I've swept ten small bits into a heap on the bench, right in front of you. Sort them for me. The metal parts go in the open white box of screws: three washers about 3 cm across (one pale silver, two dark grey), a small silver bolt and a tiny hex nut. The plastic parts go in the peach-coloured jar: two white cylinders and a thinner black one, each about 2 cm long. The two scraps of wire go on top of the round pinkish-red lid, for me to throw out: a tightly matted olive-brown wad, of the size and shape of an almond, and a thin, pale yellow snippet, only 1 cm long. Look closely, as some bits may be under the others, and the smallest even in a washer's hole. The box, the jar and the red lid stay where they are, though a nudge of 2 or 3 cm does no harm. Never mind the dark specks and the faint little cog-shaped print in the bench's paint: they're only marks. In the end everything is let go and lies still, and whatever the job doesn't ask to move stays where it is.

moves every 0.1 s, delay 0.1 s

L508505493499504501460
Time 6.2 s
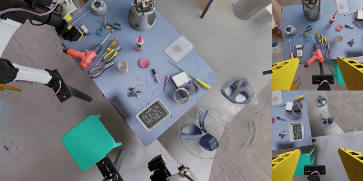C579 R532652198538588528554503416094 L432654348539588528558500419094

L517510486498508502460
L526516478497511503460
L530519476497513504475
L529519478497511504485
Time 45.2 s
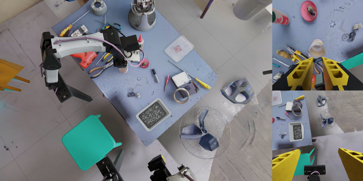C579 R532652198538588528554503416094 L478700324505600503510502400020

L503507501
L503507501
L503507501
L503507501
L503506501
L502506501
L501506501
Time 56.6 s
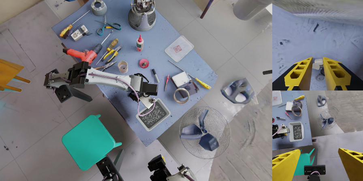C579 R532652198538588528554503416094 L504728283509599494433502426022

L493515500501499505492
L493515500501500504492
L493515500501500504492
L493515500501500504495
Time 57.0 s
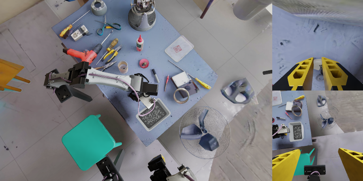C579 R532652198538588528554503416094 L504728283509599494433502426019

L493515500501499504506
L495504500501499502500
L497493500500500500500
L499479499500500496500
L502465499500500493500
L504456499499500491500
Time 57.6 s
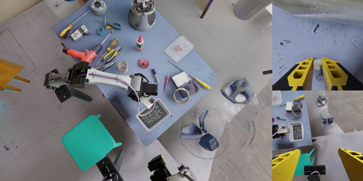C579 R532652198538588528554503416094 L504728283509599494433502426019

L507447498499500488500
L506452498499500490500
L504462499499499492500
L502474499500499495500
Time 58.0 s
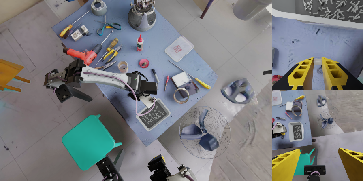C579 R532652198538588528554503416094 L506720283516598493433505426019

L501479499500500496500
L501479499500500496500
L501479499500500496500
L501479499500499496500
L501479499500499496500
L501479499500500496500
L501479499500500496500
L501479499500500496500
L501479499500499496500
L501479499500499496500
L501479499500499496500
L501479500500500496500
L501479500500500496500
L501480500500500496500
L501481500500499496500
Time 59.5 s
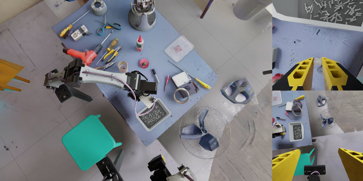C579 R532652198538588528554503416094 L506719282516598493433506426019

L501482500500499497500
L501482500500500497500
L501483500500500497500
L501483500500500496500
L502482500500499496500
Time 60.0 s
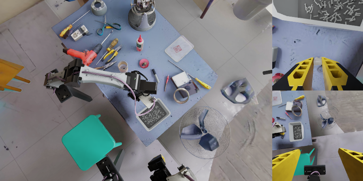C579 R532652198538588528554503416094 L506719282516598493433506426019

L502483500500499496500
L502483500500500496500
L501471501500499494500
L500458502500498492500
L491450517500493493500
L483447532501488495500
L476460542501484499500
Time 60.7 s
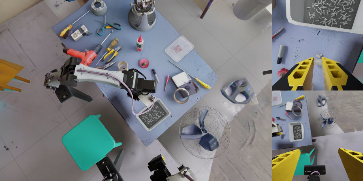C579 R532652198538588528554503416094 L504709283521597492435508425019

L475474550502482502500
L476486549503482505500
L475491546503483505500
L474490544502483505500
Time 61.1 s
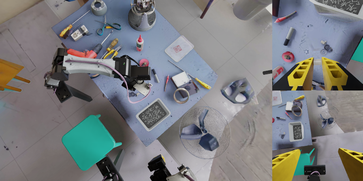C579 R532652198538588528554503416094 L497705297518598496448506415019

L474486543502484504500
L476482544502483502500
L475483544503483502500
L475485541503484503500
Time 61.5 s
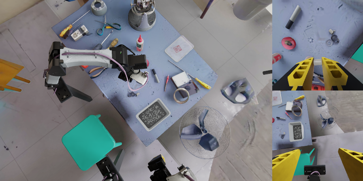C579 R532652198538588528554503416094 L490703309513599499461504408019

L477487537503485503500
L480489532502487503500
L481490527502488503500
L483490522502490502500
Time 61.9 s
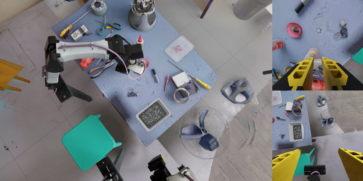C579 R532652198538588528554503416094 L485702318510599501473504404019

L486490518502492501500
L488492515502494501500
L489493513502495501500
L489495513502495501500
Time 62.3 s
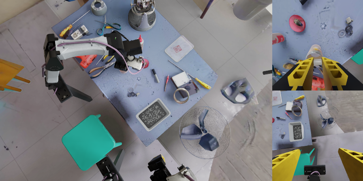C579 R532652198538588528554503416094 L483703322508600501478503403019

L489496513502495502500
L490496514502495501500
L491496513502495501500
L492496511502496501500
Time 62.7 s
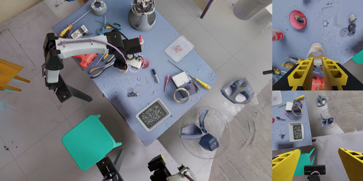C579 R532652198538588528554503416094 L481704324506600501480502402019

L494495508502497500500
L494494507502497500500
L494494507502498500500
L495493507502498500500
L495493507502498500500
L495493507502498500500
L495493507502498500500
L495493507502498500500
L496493506502498500500
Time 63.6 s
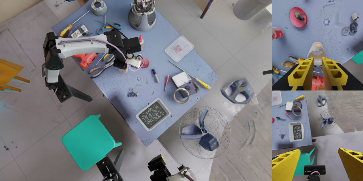C579 R532652198538588528554503416094 L480704324506600501481502402019

L497494504
L499494502
L499495501
L500496501
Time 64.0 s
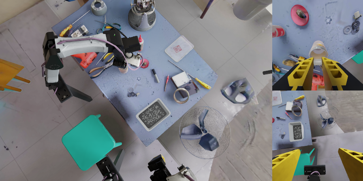C579 R532652198538588528554503416094 L479703325505600502482503402019

L500496501
L500496501
L500496501
L500496501
L500496501
L500497500
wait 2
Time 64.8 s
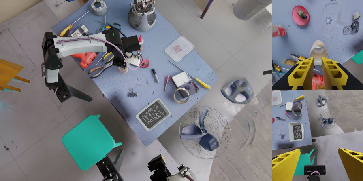C579 R532652198538588528554503416094 L479702325506600502483503402019

hold
L499504500500500501500
L498509499500500503500
L497513499499500504500
L495516499499500505500
L495519498498500506500
L495521498498500506500
L497521499498500506500
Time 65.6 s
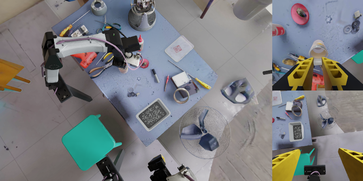C579 R532652198538588528554503416094 L479703325505600502483503402019

L497523499498500507500
L498523500499500506500
L498522500499500506500
L498519500499500505514
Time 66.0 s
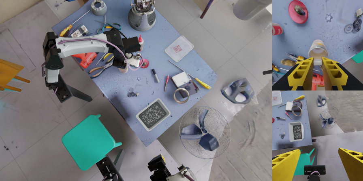C579 R532652198538588528554503416094 L478705325503600502483502402019

L498518499499500505505
L499518499499500505500
L499518499499500505500
L499518499499500505500
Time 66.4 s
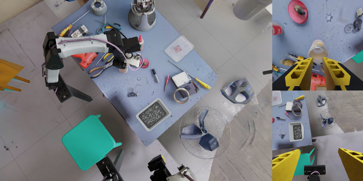C579 R532652198538588528554503416094 L478705325503600502483502401024

L499518499499500505500
L499517499499500505500
L499502499500501500500
L500486498501501496500
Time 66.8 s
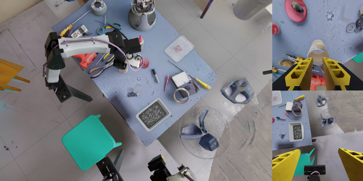C579 R532652198538588528554503416094 L478707325500600502483502401024

L509475487501495492500
L520465476501489488500
L528471467500486489500
L534481460499486491500
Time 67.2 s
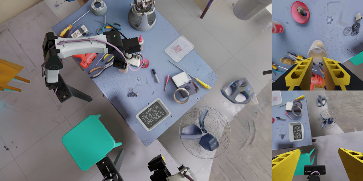C579 R532652198538588528554503416094 L482701321507600503491504400024

L531492462498486494500
L529504465497485497500
L528513466496484499500
L528514466496484499500
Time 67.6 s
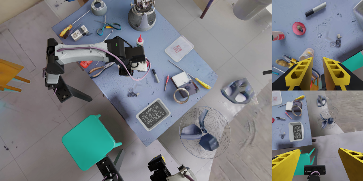C579 R532652198538588528554503416094 L491698309514599503504502400024

L529511464496484498500
L530509463495484497500
L529509464495484497500
L526517465495483499500
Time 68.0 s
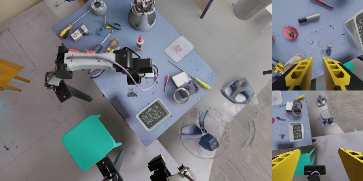C579 R532652198538588528554503416094 L501699298518598501519498402024

L524524465495482501500
L519526469495484502500
L510531478497487504500
L501531487498490506500
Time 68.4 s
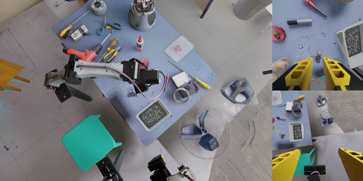C579 R532652198538588528554503416094 L507705288517599500533494406024

L499529492499492506500
L498529493499494506500
L499525493500496505500
L498523494500498505500
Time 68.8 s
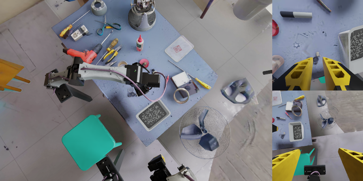C579 R532652198538588528554503416094 L506710288513599500541494409024

L497522494500500505500
L497523494501501505500
L496523494501501506500
L495525494501501506500
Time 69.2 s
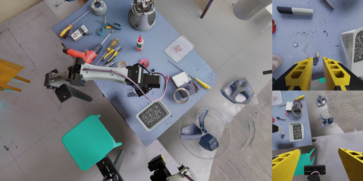C579 R532652198538588528554503416094 L506712287511599500543495410024

L495525495501501506500
L496520495501502505500
L496518495501502504500
L496517495501502504500
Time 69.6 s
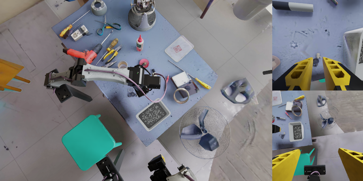C579 R532652198538588528554503416094 L505714287509600500543496410024

L497515495501502504500
L497514495501502503500
L498513495500502503500
L499513495500502503500
L498513495501502503500
L499512495
L499512494
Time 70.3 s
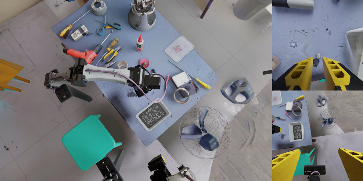C579 R532652198538588528554503416094 L505715287508600500543497410024

L499511494
L500512495
L500512495
L500512495
L500511495
L500510495
L499509495
L500506496
L500505497
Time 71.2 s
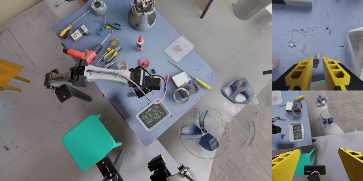C579 R532652198538588528554503416094 L504717286507600500542498409024

L500505497
L500505497
L500505497
L500505497
L500505498
L500505499
L500505499
L500505499
L498512497500501502500
L496519495501501504500
L493525494501501506500
L491530493501501508500
L491530495501501508500
L492527497501500507500
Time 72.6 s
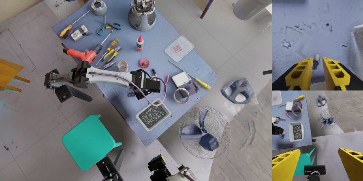C579 R532652198538588528554503416094 L503723285501600501541500409024

L493523499501500505500
L494520499501500505500
L494519499501500505500
L495519499501500504500
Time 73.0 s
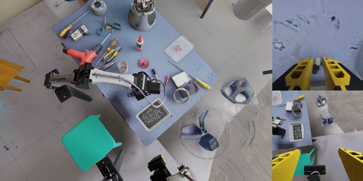C579 R532652198538588528554503416094 L501727285497600501541502409024

L496516499501500504500
L495518499501500504500
L495520499501500505500
L494521499501500505500
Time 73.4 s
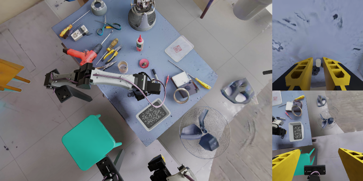C579 R532652198538588528554503416094 L501727285497600501541502409024

L494521499501500505495
L494521499501500505495
L494521500501500505492
L493521501501500505492
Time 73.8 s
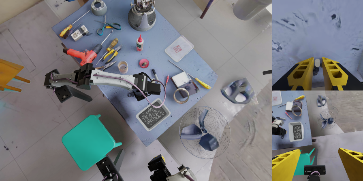C579 R532652198538588528554503416094 L501727284497600501541502409017

L493521502501500505493
L493521502501500505494
L493521502501500505495
L493521502501500505495
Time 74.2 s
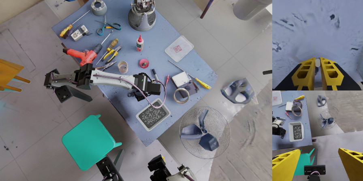C579 R532652198538588528554503416094 L501727284497600501541502409010

L493521502501500505495
L493521502501500505495
L495509502501500503506
L497497502500500500500
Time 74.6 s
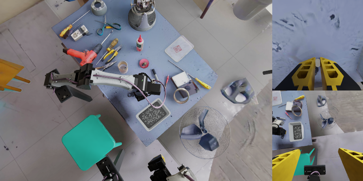C579 R532652198538588528554503416094 L501727284497600501541502409010

L500481501500500496500
L503466501500500493500
L505455500499500490500
L509445500499500487500
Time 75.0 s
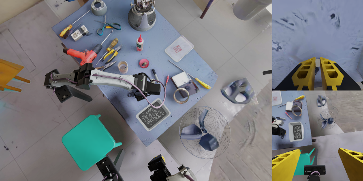C579 R532652198538588528554503416094 L501726284499600501541501409010

L508450500499500488500
L507461500499500491500
L504474501500500494500
L503481501500500496500
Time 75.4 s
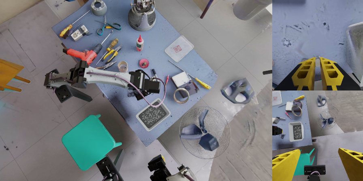C579 R532652198538588528554503416094 L503718284505600500541498409010

L503481501500500496500
L503481501500500496500
L504481501500500495500
L504481501500500495500
L504482501500500495500
L504482501500500495500
L504482500500500495500
L504482500500500495500
L504482501500500495500
L504482500500500495500
L504482500500500495500
L504482500500500495500
L504482500500500495500
L504482500500500495500
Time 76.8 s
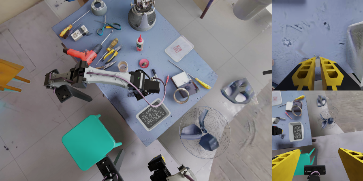C579 R532652198538588528554503416094 L503718284505600501541498409010

L503483500500500496500
L502488500
L501496500
hold
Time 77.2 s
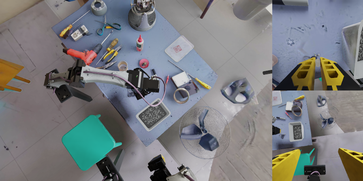C579 R532652198538588528554503416094 L504714284508600500541497409011

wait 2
L500489501499500498500
L499477502499501495500
L491466514499500495500
L482461526500499495500
L478472535500498498500
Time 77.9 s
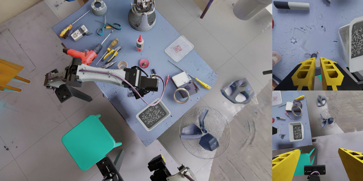C579 R532652198538588528554503416094 L501705286513599500540495409011

L477487543500496501500
L480500539500496503500
L479507536500497504500
L479505534500497503500
